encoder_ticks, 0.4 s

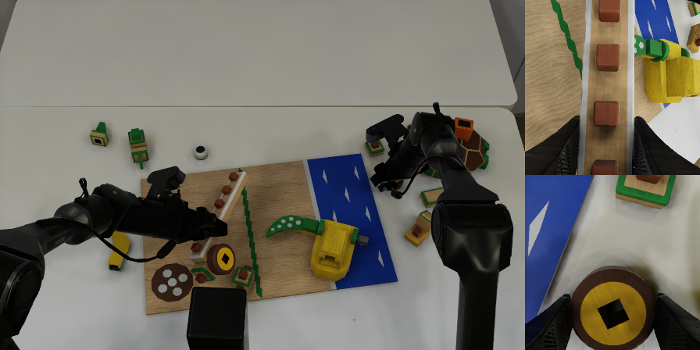R joints 2 139 -109 9 53 -37, 520 -252 16, 21 14 -97, 57 -82 0, 51. L joints -18 95 -48 -71 36 45, 319 84 120, 28 -67 -68, -21 -74 64, 31. Camera -239 -34 1082, 58 3 -82, 6 -100 0
2069,3631,803,2149,2656,1633,51,1846,3130,1498,1239,2452,2565,31

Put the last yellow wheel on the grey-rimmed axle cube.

2078,3593,782,2134,2713,1643,11,1848,3134,1476,1263,2504,2398,0
